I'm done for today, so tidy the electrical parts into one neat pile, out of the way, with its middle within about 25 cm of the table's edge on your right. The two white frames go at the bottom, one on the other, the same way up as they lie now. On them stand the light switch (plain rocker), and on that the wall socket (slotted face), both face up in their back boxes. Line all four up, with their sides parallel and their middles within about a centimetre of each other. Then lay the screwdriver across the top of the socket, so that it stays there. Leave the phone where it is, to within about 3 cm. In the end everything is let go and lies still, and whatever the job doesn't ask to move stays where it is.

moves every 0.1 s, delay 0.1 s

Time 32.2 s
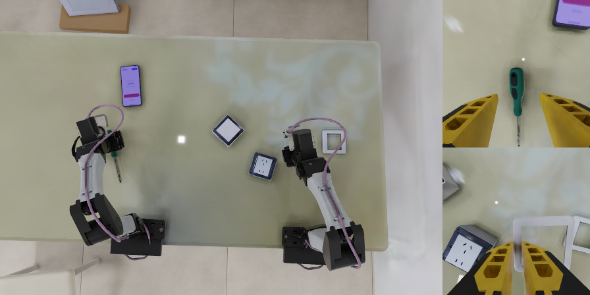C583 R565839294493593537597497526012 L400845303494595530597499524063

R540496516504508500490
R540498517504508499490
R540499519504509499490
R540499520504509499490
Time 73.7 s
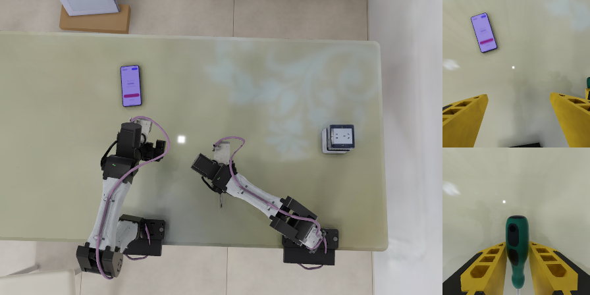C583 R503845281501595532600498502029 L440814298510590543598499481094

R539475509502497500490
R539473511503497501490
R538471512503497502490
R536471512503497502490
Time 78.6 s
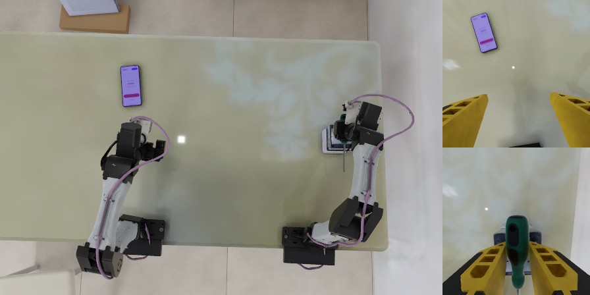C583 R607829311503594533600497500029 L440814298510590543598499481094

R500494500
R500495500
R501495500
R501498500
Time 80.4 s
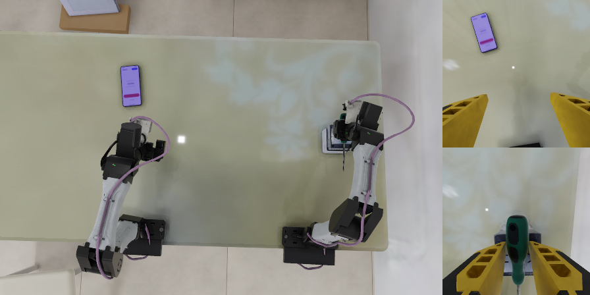C583 R607829312503594534600497500043 L440814298510590543598499481094

R500506499498500500500
R500496498
R500486498
R498474496
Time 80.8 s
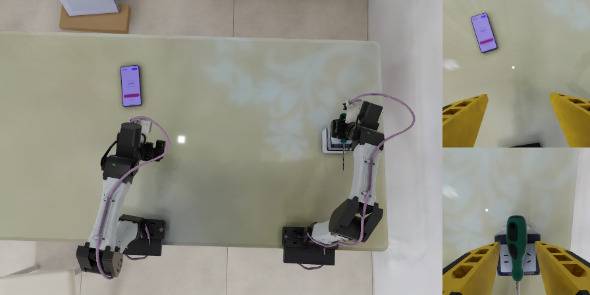C583 R607827313503594535600497500053 L440814298510590543598499481094

R496470492496500501500
R486472485494500502500
R477476480493500502500
R467484475493500502540
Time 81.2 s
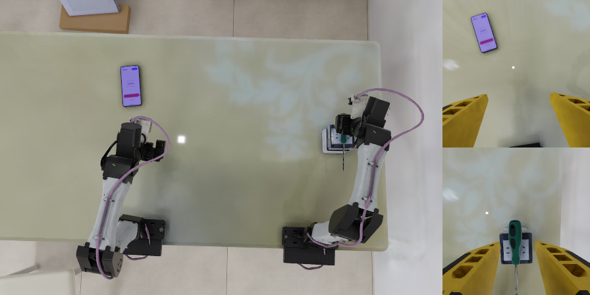C583 R608816314504592538600496500053 L440814298510590543598499481094

R459490475493501502540
R457496475493502502521
R461503475493503502500
R474511478492504502500
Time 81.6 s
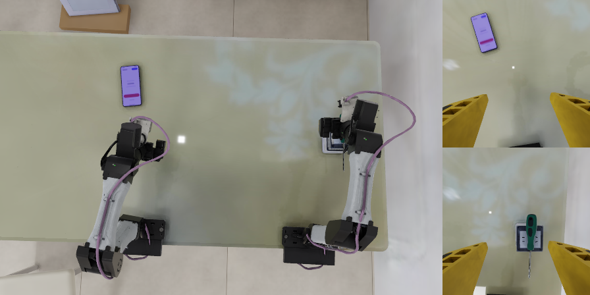C583 R595808310502592539600497503093 L440814298510590543598499481094

R479514480491504501500
R481514483492504500500
R479513483492503500500
R481512483493503500500
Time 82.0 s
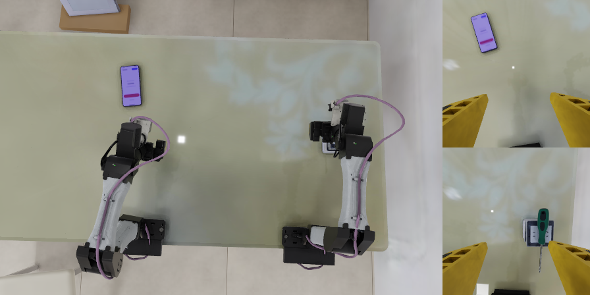C583 R587808307501593537600498503093 L440814298510590543598499481094

R489511485494503500500
R491513486494503500500
R492513487494503500500
R490513488494502499500
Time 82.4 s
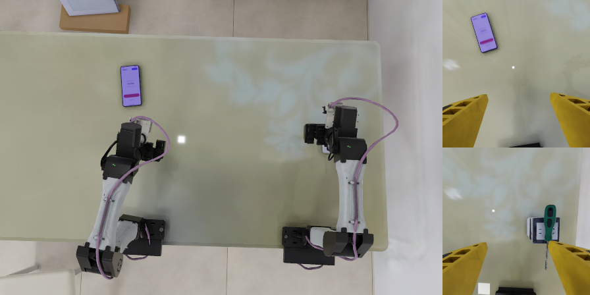C583 R584807305501593537600499502093 L440814298510590543598499481094

R489513489494502499500
R490512489494502499500
R491512489494502499500
R495512489494502499500
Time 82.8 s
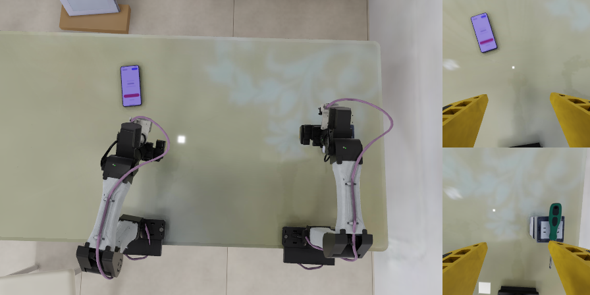C583 R581807304500593537600499502093 L440814298510590543598499481094

R497512489494502499500
R498513490494502499500
R499513490494502499500
R499513490494502499500
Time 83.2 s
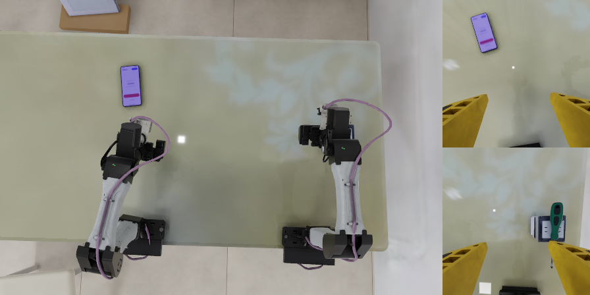C583 R580807304500593537600499501093 L440814298510590543598499481094

R498512491494501499500
R498510492495501499500
R499506495497501499500
R500505497
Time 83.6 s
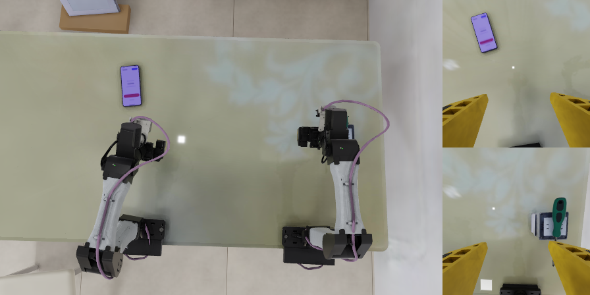C583 R580810302501594533600498500093 L440814298510590543598499481094

R501503498
hold
hold
hold
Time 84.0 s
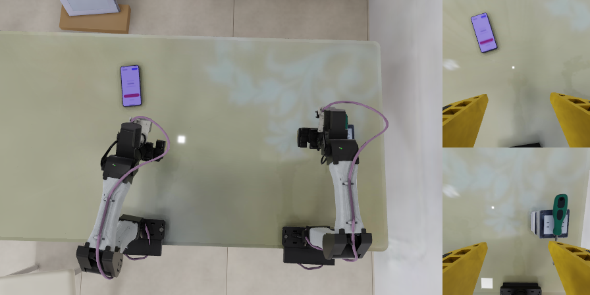C583 R580811302502595532600498499093 L440814298510590543598499481094

hold
hold
hold
hold
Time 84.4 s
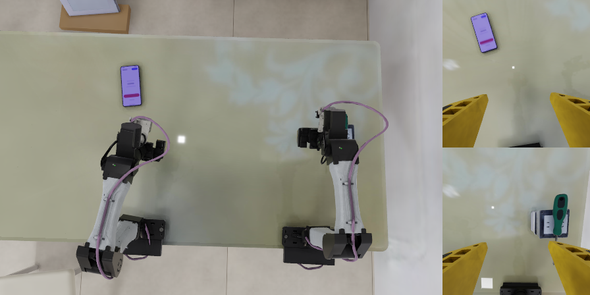C583 R580811302502595532600498499093 L440814298510590543598499481094

hold
hold
hold
hold
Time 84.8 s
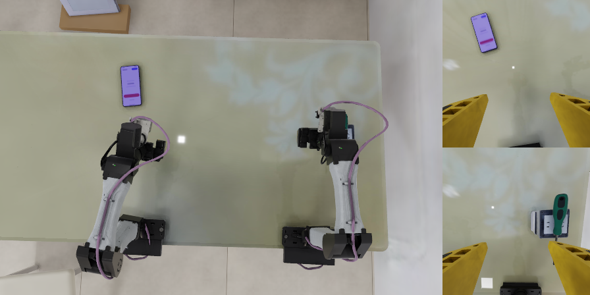C583 R580811301502595532600498499093 L440814298510590543598499481094

hold
hold
hold
hold
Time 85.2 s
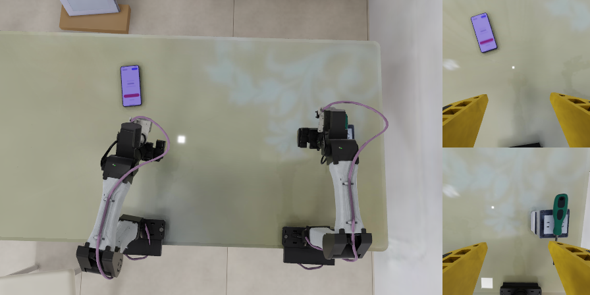C583 R580811301502595532600498499093 L440814298510590543598499481094

done
